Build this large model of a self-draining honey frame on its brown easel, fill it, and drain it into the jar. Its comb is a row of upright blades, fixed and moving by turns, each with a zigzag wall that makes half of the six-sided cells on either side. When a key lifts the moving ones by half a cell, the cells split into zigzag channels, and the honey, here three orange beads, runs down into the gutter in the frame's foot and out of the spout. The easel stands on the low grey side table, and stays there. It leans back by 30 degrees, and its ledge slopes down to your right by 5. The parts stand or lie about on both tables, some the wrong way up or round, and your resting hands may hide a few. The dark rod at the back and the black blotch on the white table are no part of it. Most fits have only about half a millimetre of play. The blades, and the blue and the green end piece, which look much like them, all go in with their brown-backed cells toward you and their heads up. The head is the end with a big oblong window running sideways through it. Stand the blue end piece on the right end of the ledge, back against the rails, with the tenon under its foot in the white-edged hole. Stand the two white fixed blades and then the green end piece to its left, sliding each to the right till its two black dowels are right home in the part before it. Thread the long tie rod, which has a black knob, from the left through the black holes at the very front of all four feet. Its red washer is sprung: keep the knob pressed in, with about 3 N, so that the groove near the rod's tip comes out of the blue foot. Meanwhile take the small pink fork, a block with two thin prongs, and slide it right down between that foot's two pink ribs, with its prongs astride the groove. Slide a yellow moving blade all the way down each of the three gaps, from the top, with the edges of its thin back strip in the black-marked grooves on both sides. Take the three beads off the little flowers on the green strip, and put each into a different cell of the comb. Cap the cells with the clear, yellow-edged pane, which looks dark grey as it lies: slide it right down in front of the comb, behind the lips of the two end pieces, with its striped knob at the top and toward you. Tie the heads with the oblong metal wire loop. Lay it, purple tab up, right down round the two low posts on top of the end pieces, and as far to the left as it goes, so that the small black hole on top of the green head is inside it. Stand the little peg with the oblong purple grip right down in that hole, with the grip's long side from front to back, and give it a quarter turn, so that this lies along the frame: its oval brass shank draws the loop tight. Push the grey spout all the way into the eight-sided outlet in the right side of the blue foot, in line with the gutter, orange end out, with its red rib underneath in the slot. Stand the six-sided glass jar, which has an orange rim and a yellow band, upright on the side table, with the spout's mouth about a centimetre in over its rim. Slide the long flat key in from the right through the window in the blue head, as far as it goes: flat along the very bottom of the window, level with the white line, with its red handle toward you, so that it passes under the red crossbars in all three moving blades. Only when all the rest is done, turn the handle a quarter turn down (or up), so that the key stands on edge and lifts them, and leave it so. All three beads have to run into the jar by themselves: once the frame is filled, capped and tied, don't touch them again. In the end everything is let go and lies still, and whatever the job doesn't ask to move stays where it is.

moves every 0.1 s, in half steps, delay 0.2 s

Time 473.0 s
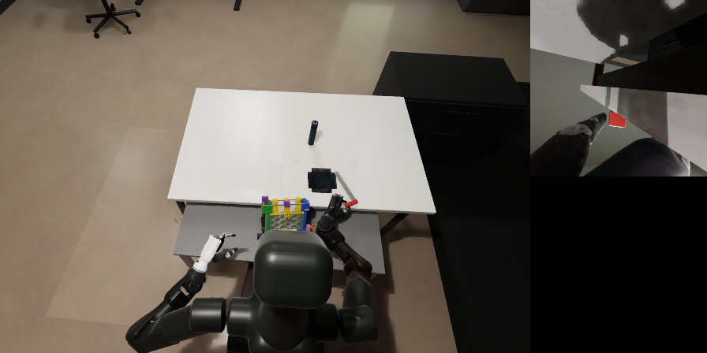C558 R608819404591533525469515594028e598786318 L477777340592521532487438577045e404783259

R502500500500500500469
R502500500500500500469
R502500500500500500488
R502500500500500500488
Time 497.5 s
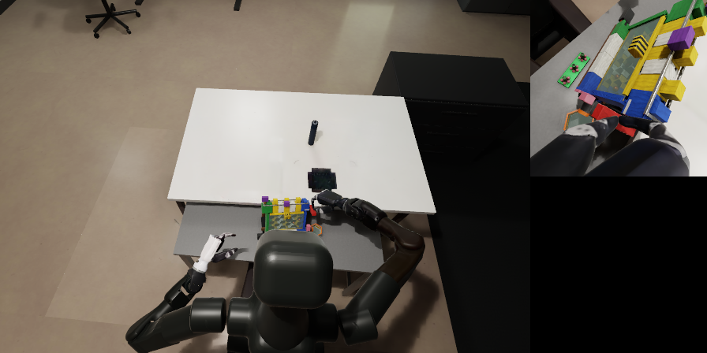C558 R561794385444582487448477582000e628737324 L477777340592521532487438577047e404783259

R507510483522504503500
R511512485522504501500
R509516483522502501500
R507520482522502503500
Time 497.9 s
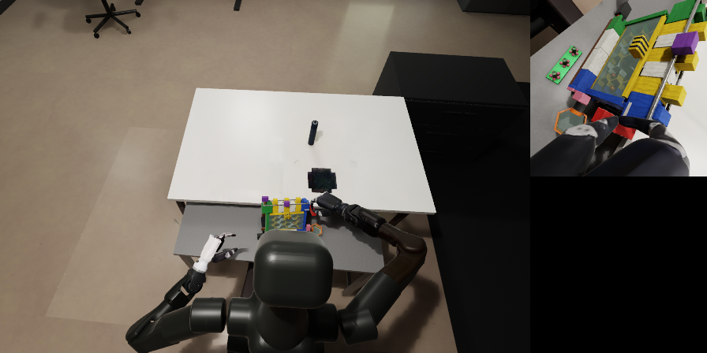C558 R560795384442581502450462578000e631740321 L477777340592521532487438577047e404783259

R507524482520502503500
R507526482520502501500
R503526484520502501500
R499528486520502503500
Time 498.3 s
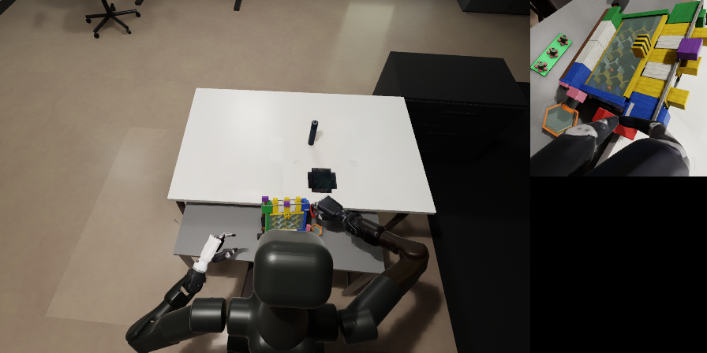C558 R560797382440578517452448570000e633745317 L477777340592521532487438577047e404783259

R501528490520502503500
R501530490520502501500
R499530492520502501500
R498530494520502503500e493552482
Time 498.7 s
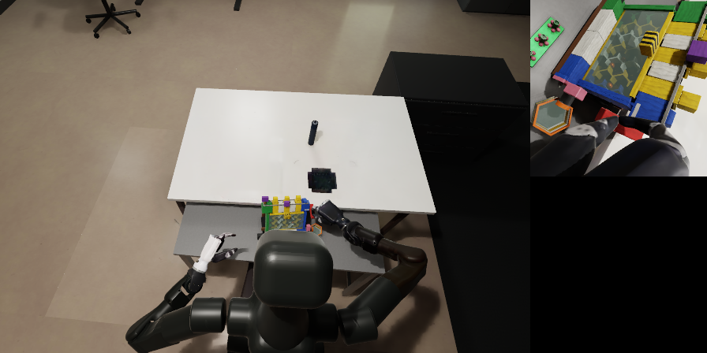C558 R560800381440573531454436561000e633751314 L477777340592521532487438577047e404783259

R498532496520502503500e491556481
R498536494520502503500
R496536494520502503500
R494532498520502503500
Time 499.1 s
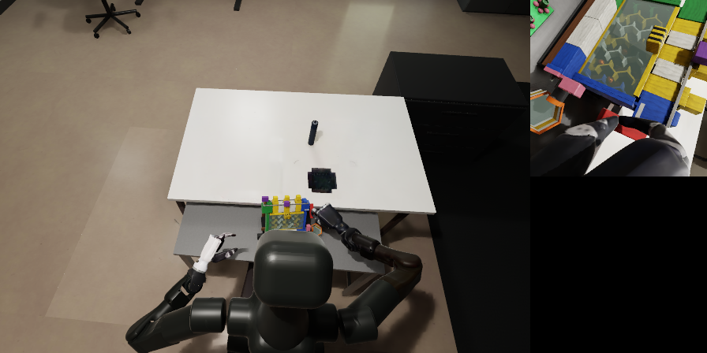C558 R560803382439566544456426550000e632759312 L477777340592521532487438577047e404783259

R494522498512502501500
R492518501510500501500
R494512504516500501500
R494514504514500501500e483538487
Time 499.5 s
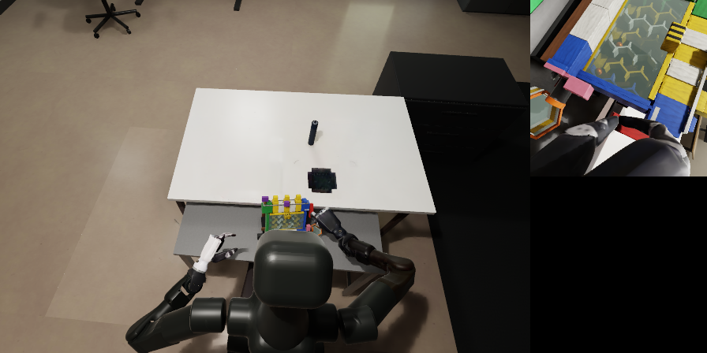C558 R560807382439560552457420542000e629766311 L477777340592521532487438577047e404783259

R492516503514500503500e479544485
R494520502516500503500
R492522499512500501500
R490512499
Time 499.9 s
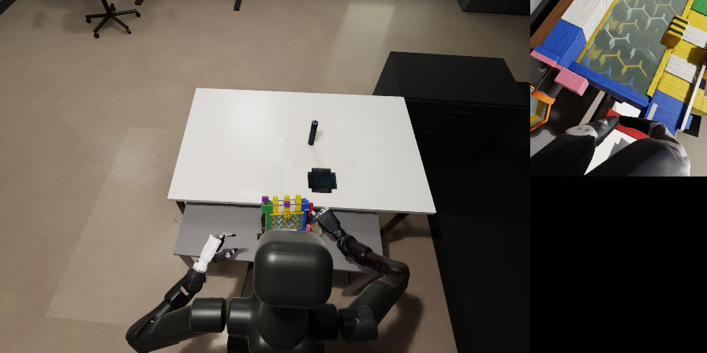C558 R560809384440552560459415532000e626772309 L477777340592521532487438577047e404783259

R492504497e493514492
R496500498e497510492
R500506496
R498506494
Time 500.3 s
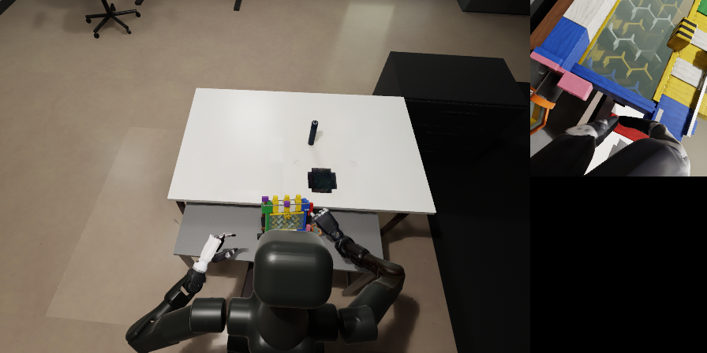C558 R559809385439550562460413530000e623775309 L477777340592521532487438577047e404783259

R498502496
hold
hold
hold
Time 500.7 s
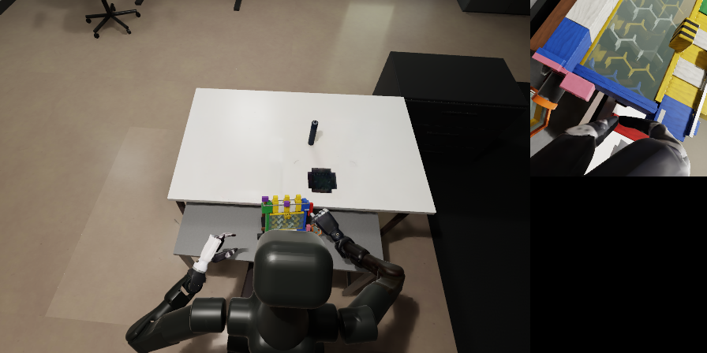C558 R559810384439550562459414530000e623776308 L477777340592521532487438577047e404783259

hold
hold
hold
hold
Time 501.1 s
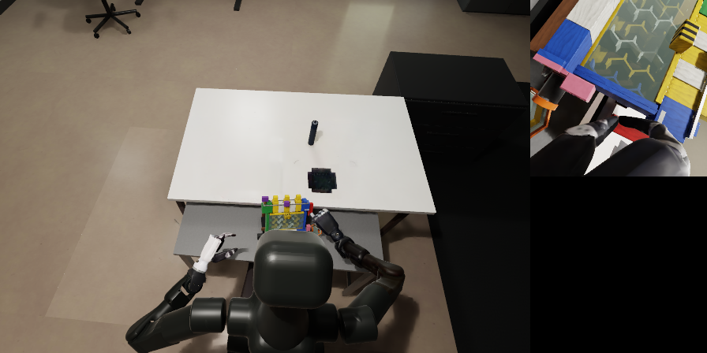C558 R559810384439550561459414530000e623776308 L477777340592521532487438577047e404783259

hold
hold
hold
hold
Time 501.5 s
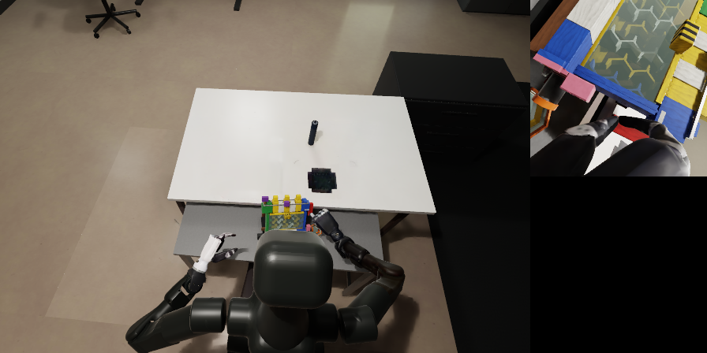C558 R559810384439550561459414530000e623776308 L477777340592521532487438577047e404783259

hold
hold
hold
hold
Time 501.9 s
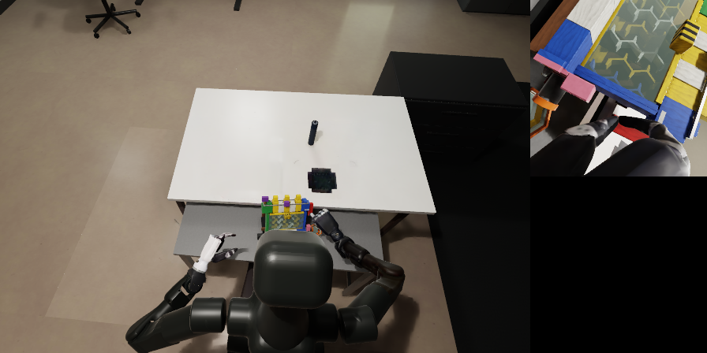C558 R559810384439550561459414530000e624776308 L477777340592521532487438577047e404783259

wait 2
R507492489
R513484481
R526476470
R536470466
R547462451500502498540e554480438
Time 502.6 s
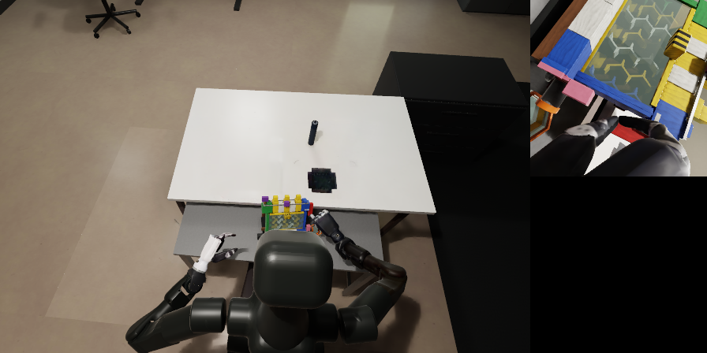C558 R559807381438550560460414530000e627774305 L477777340592521532487438577047e404783259

R556456440500502498540e559474426
R563462426498502498532
R565464421498502496516
R547472455500504496508
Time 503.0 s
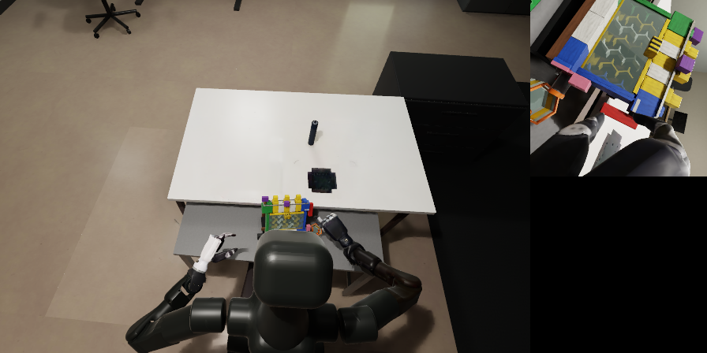C558 R566799370437549560460413529039e636769296 L477777340592521532487438577047e404783259

R529490484
R512500497
R504498500
hold
